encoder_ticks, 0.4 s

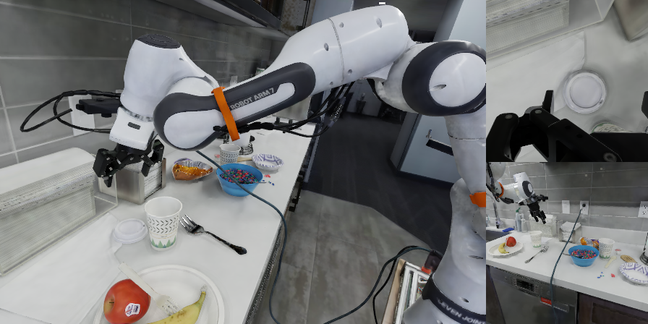R joints 25 32 6 -83 -19 134 -138, 710 355 164, 38 1 -93, -4 -100 -3, 89. Camera 182 647 487, 51 -76 -40, -79 -60 13
2327,2414,2114,1108,1829,3569,475,89

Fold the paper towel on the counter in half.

2332,2429,2112,1137,1820,3548,460,89
